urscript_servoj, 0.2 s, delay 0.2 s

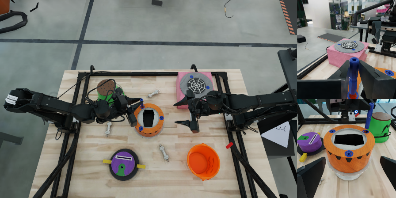R joints -1 58 36 -4 -1 0, 6 -113 226, 2 90 -43, 100 -2 0, 79. L joints -3 77 36 32 -30 -4, 64 54 245, 45 -88 -14, -89 -46 -1, 13. Camera -254 5 919, 44 1 -90, -1 -100 -2
servoj([-0.0115, 1.0144, 0.6356, -0.0704, -0.0110, 0.0036]) # right
rq_move(3) # right
servoj([-0.0463, 1.3409, 0.6284, 0.5559, -0.5288, -0.0785]) # left
rq_move(214) # left

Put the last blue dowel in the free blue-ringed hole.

rq_move(1) # right
servoj([-0.0493, 1.3598, 0.6142, 0.5902, -0.5328, -0.0881]) # left
rq_move(255) # left
